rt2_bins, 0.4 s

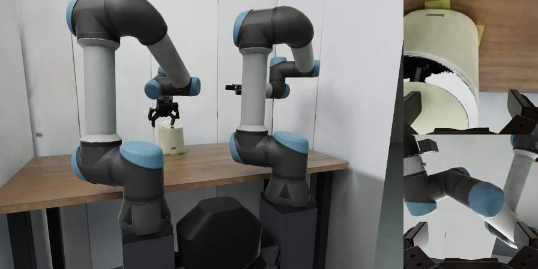R 340 -186 317, -8 100 3, -98 -7 -21, 85. L 559 84 141, 42 0 -91, -3 100 -1, 85. Camera -734 327 330, 93 -32 -18, -33 -94 0

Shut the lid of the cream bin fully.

0 128 128 128 128 128 128 0 126 128 141 128 128 128 0
